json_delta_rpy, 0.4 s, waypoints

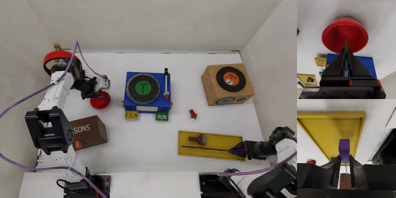R 135 -380 55, 2 18 -98, -100 10 0, 18. L 404 294 94, 7 -50 -87, 99 13 1, 4. Camera 35 49 887, 41 -2 -91, -1 -100 2

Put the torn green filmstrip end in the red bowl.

{"right": {"position": {"x": 1.0, "y": -3.3, "z": -21.8}, "rotation": {"roll": 0.0, "pitch": 0.1, "yaw": 0.0}, "grip": 0.00}, "left": {"position": {"x": -3.6, "y": 2.1, "z": -31.6}, "rotation": {"roll": -0.1, "pitch": 0.8, "yaw": -0.1}, "grip": 0.00}}
